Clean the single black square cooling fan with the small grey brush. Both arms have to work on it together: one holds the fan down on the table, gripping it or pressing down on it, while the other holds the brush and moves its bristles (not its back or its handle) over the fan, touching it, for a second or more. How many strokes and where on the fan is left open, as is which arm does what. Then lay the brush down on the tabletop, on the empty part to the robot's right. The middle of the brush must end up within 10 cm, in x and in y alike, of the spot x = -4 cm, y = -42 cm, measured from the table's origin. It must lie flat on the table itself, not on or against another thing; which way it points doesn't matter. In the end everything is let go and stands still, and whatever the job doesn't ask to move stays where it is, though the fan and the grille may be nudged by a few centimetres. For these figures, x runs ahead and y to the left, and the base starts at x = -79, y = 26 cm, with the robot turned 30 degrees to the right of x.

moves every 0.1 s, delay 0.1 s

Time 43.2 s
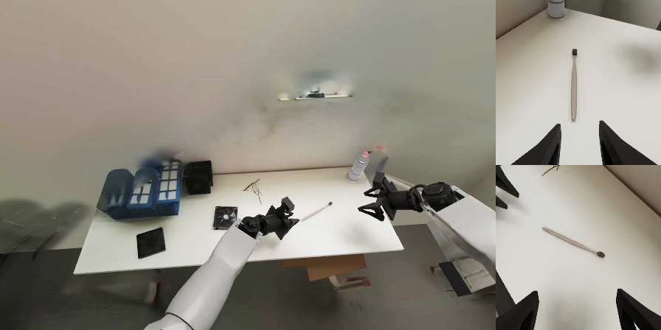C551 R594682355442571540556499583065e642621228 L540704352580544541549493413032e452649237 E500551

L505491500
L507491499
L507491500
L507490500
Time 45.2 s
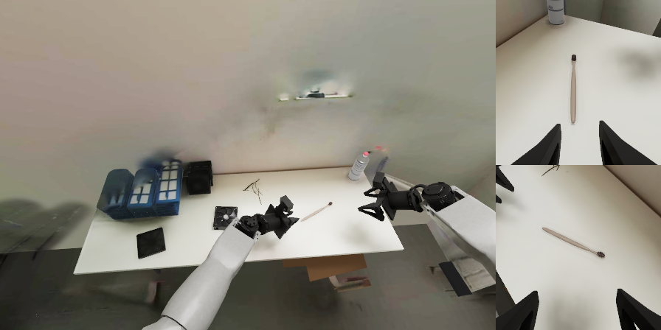C551 R594682355442571540556499583065e642621228 L541702352581543541548493413032e451650236 E500551

done
